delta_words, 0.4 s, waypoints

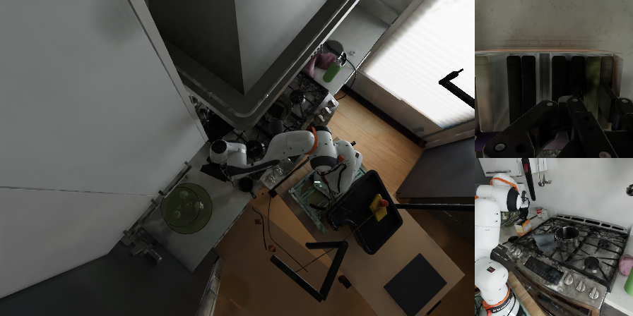R -117 1389 193, -10 99 -13, -91 -3 41, 22. Camera 1503, 0 98 18, 100 0 0

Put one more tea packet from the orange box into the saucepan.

R left 2 down 9 away 2 tipright 1 close 15
